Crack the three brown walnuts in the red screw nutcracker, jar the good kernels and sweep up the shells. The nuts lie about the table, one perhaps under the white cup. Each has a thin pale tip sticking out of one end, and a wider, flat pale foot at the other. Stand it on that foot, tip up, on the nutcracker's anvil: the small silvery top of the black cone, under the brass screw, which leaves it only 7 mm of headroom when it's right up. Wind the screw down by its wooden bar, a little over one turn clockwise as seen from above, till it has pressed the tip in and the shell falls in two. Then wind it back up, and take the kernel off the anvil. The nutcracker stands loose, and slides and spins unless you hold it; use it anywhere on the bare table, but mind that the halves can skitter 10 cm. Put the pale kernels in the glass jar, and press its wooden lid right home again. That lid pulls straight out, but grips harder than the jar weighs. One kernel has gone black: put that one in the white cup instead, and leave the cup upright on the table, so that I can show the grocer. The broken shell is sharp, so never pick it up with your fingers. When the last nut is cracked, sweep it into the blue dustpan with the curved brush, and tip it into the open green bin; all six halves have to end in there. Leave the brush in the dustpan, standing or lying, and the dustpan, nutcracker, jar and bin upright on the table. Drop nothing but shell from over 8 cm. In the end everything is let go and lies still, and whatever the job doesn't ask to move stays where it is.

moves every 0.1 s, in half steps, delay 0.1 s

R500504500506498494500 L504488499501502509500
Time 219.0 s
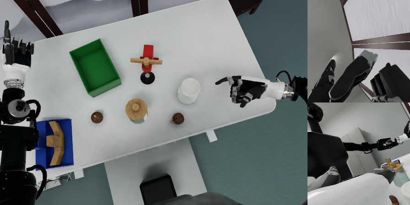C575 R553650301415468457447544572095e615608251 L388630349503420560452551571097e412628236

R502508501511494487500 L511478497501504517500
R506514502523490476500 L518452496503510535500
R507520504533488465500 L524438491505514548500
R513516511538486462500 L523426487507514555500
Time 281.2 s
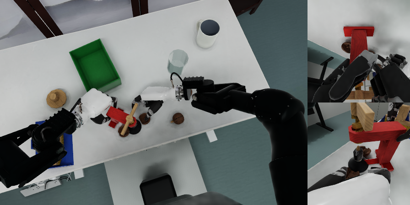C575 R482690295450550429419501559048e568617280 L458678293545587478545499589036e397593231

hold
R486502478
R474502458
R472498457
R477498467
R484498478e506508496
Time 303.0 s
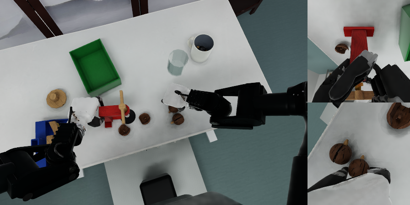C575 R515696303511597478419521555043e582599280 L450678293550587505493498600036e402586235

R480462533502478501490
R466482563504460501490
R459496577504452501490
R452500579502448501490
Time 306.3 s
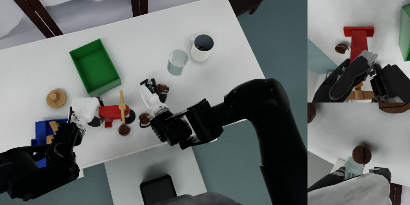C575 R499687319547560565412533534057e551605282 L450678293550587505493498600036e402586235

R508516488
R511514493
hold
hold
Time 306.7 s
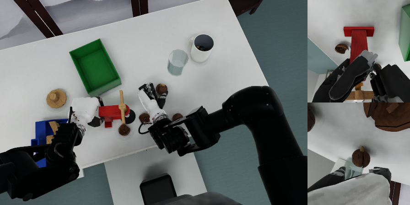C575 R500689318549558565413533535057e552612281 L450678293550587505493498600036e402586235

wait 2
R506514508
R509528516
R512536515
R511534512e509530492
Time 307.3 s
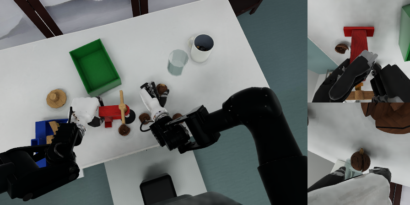C575 R502693321549558565413533536057e553614281 L450678293550587505493498600036e402586235

R508524507e511526493
R512520502
R504510501501502498465
R500504500501500498465
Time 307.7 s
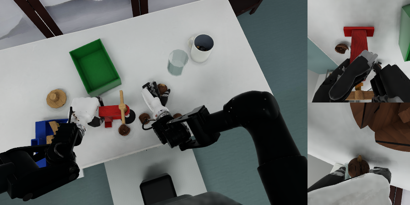C575 R503696322549558565413533536050e554617280 L450678293550587505493498600036e402586235

R497502497498500499485
R499502497498500499487
R499502496498500499487
R499502496500500500487
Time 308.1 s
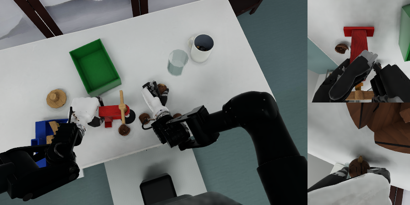C575 R503696322550557565413534536042e554617280 L450678293550587505493498600036e402586235

hold
hold
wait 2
R499480497497500503490
R497458497496500505490
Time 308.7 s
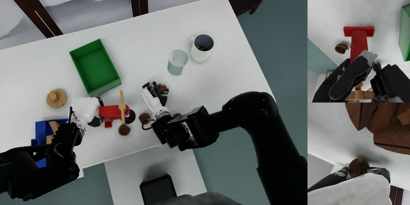C575 R503696320549559564413534535042e555616281 L450678293550587505493498600036e402586235

R493458502487508519490
R489476496477514532490
R490488492470516539490
R491496490468518540490
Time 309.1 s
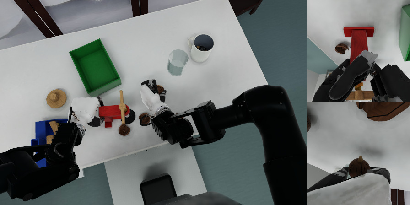C575 R499690318539578549410521537042e562613282 L450678293550587505493498600036e402586235

R491498490468520540490e563522489
R491498489467520542490e565532484
R499508483463520540490
R497508484464518539490
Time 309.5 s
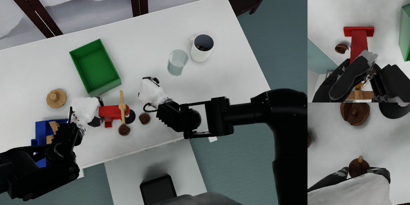C575 R494689314516596522411504546042e572616280 L450678293550587505493498600036e402586235

R493502489468518540490
R493504489468520540490
R494506487466520539490
R492506487466518539490
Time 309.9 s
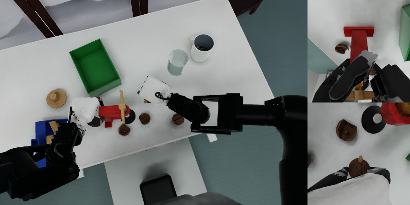C575 R490689310486599496419490557042e580620276 L450678293550587505493498600036e402586235

R493506489466518539490
R494506487466520539490e528540467
R492508485466520539490e523544463
R492514480463518540490
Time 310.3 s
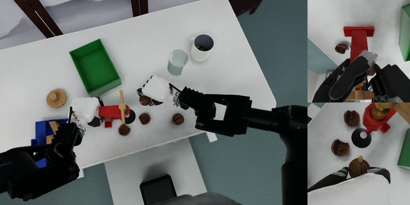C575 R487688308458588478429483569042e585626271 L450678293550587505493498600036e402586235

R489512482463518540490
R487510481464518539490
R486510478466518539490
R484508480465518541490
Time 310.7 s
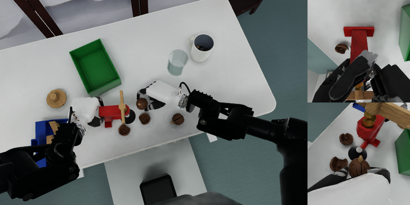C575 R483688304428559464446484583042e586636263 L450678293550587505493498600036e402586235

R487510481467516535490
R489510484473514529490
R491508489483510520490
R494508492488506511490
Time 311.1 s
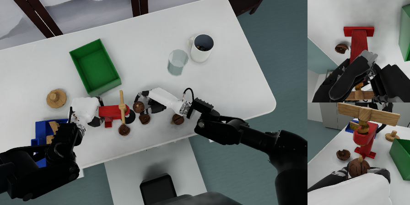C575 R480689300414534463457490590042e584643257 L450678293550587505493498600036e402586235

R498504499494502504490
R502504501
R503502503
R503502503
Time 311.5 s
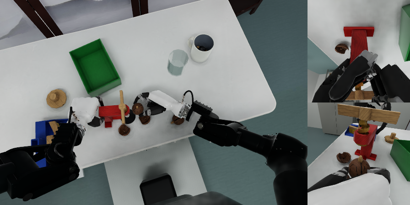C575 R480689300413531462458491590042e583644256 L450678293550587505493498600036e402586235

R503502503
R481504494500500506490
R459504484498500512490
R447504476497500509490
R445502475
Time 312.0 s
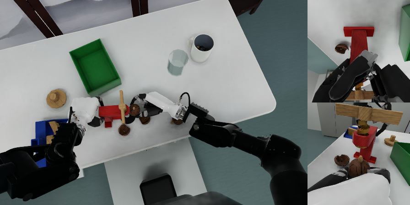C575 R475690299411527463459490591042e580646255 L450678293550587505493498600036e402586235

R464500482
R482498490
R494504498
R496508499
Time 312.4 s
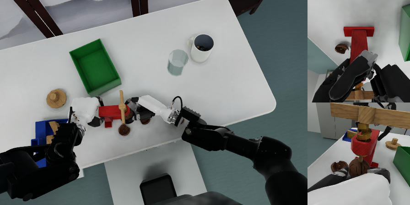C575 R470690296411525463459490591042e576648254 L450678293550587505493498600036e402586235

R498506499
hold
R501502498501498498524
R501502498501498498524
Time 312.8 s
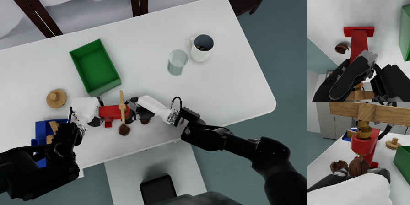C575 R469691296411525462459490591043e575649254 L450678293550587505493498600036e402586235

R500502500501500498514
R500500500500500500505
hold
hold
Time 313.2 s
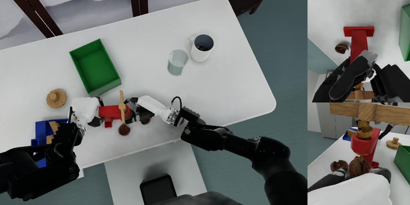C575 R469691296411526462459490590056e575648254 L450678293550587505493498600036e402586235

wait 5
R516500508
R533502513
R546492526503498492505
R549482529502496488505
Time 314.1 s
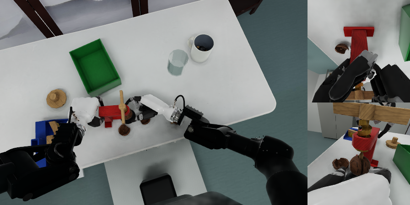C575 R474691297412527461457491590058e578645257 L450678293550587505493498600036e402586235

R523444537504486470510
R497420535504478451509
R480392540510474451512
R478392539510474451510
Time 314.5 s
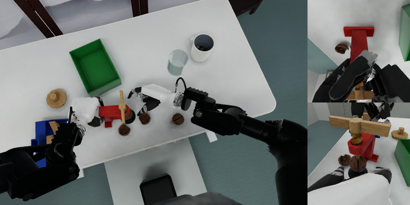C575 R476679303430551450445507583068e580632268 L450678293550587505493498600036e402586235

R474392540510474451512
R470390539510472451510
R469404511510474453512
R470420482509476454510
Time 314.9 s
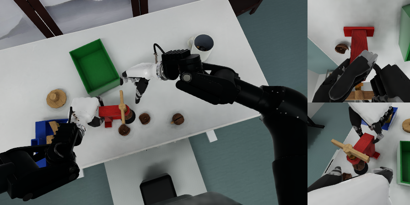C575 R474663308460571442438525574079e569614280 L450678293550587505493498600036e402586235

R479454444506478462510
R482476422505482472508e452430505
R491494434504488482506e472438501
R491484470508494490505
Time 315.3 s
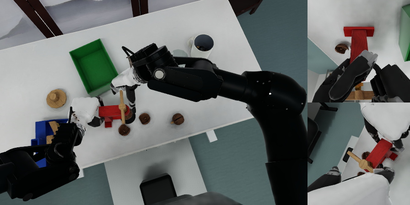C575 R471656295489579440437541566089e555600283 L450678293550587505493498600036e402586235

R497492489504496495500
R495494496
hold
hold
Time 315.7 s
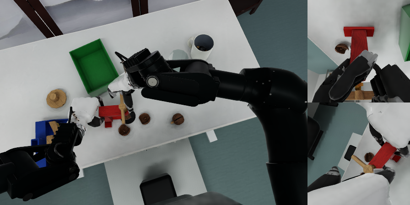C575 R471655294491580441437541566090e554596283 L450678293550587505493498600036e402586235

hold
R498526499
R498554499
R523544506
R545516522e533474503
R561504520e550456502
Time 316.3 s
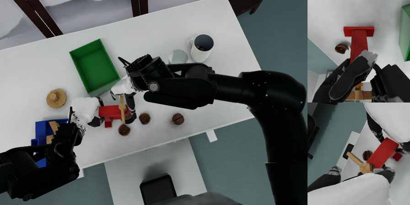C575 R475664295493580440436543565090e557597284 L450678293550587505493498600036e402586235

R561490512
R559498486
R556504470
R539506454e536466493
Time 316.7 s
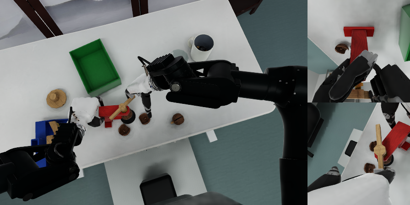C575 R485662294492581442436541565090e566592283 L450678293550587505493498600036e402586235

R525506445e520458492
R496492444
R483498444
R465504448
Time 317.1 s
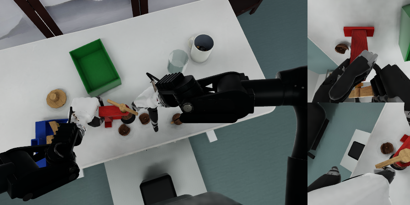C575 R487664282491581442438541566090e568586282 L450678293550587505493498600036e402586235

R449504456e437472500
R439502475e425466496
R431494498
R437500517
